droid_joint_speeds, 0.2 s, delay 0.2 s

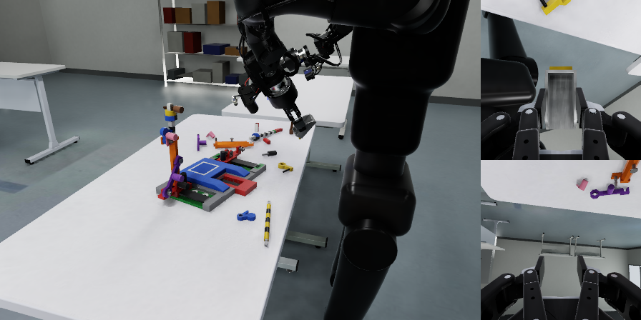R joints 87 -70 -41 100 102 19 4, 460 -349 235, 86 23 -46, -28 96 -5, 44. L joints -92 17 21 -96 -34 -12 28, 225 -37 168, -25 -60 -76, 57 -73 39, 34. Camera 28 912 470, 34 -85 -40, -93 -37 0

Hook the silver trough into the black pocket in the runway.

[0.00, 0.00, 0.00, 0.00, 0.00, 0.00, 0.00, 0.48, -0.23, -0.20, 0.34, 0.11, 0.44, -0.05, -0.09, 1.00]
